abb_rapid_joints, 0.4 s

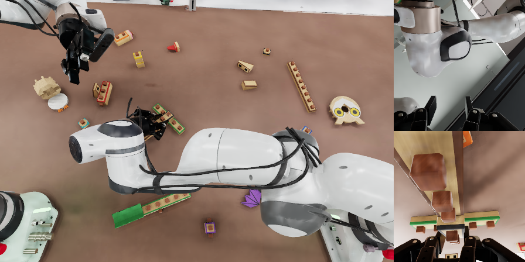R joints 73 77 7 -35 -47 86 -49, 342 114 44, 55 -48 -69, 69 72 6, 31. L joints 6 36 -21 -97 -40 50 1, 334 288 332, -94 -34 9, 31 -69 66, 46. Camera 5 1 790, 37 -2 -93, 2 -100 3
T_ROB_R: MoveAbsJ [72.8,77.1,7.4,-35.3,-46.7,85.9,-49.3], vmax, fine, tool0;
T_ROB_R: g_MoveTo 31.5;
T_ROB_L: MoveAbsJ [6.2,36.0,-20.7,-97.2,-40.1,50.0,0.5], vmax, fine, tool0;
T_ROB_L: g_MoveTo 46.1;

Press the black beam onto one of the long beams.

T_ROB_R: MoveAbsJ [75.5,82.5,4.7,-28.1,-46.5,83.0,-50.4], vmax, fine, tool0;
T_ROB_R: g_MoveTo 0.2;
T_ROB_L: g_MoveTo 46.8;
